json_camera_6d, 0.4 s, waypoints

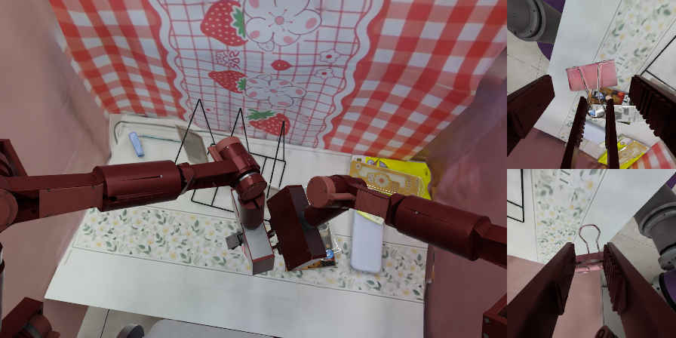R 28 180 907, -52 47 72, 27 88 -38, 22. L -4 183 885, 0 52 86, -28 -82 50, 68. Camera 1146, 0 -41 -91
{"right": {"position": [0.028, 0.180, 0.907], "rotation": [0.812, 0.004, 0.584, 0.272, 0.882, -0.384], "gripper": 0.022}, "left": {"position": [-0.004, 0.183, 0.885], "rotation": [-0.959, 0.242, -0.146, -0.283, -0.821, 0.496], "gripper": 0.068}}

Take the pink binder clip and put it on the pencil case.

{"right": {"position": [0.028, 0.178, 0.904], "rotation": [0.812, 0.004, 0.584, 0.272, 0.882, -0.384], "gripper": 0.016}, "left": {"position": [-0.004, 0.176, 0.874], "rotation": [-0.959, 0.245, -0.143, -0.284, -0.822, 0.494], "gripper": 0.067}}
